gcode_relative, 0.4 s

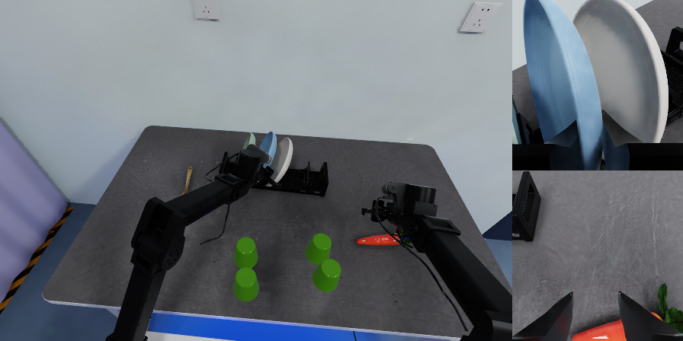R 417 -338 164, 73 -2 -68, -4 -100 0, 37. L 579 12 140, 80 -40 -45, -52 -83 -18, 9. Camera -66 15 798, 69 4 -72, 8 -100 2

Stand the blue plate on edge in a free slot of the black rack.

T1 G91 G1 X0.0 Y0.0 Z0.0 A0.0 B0.0 C0.0 S36.4
T2 G91 G1 X-0.5 Y-0.8 Z-7.1 A1.8 B0.1 C0.1 S0.0
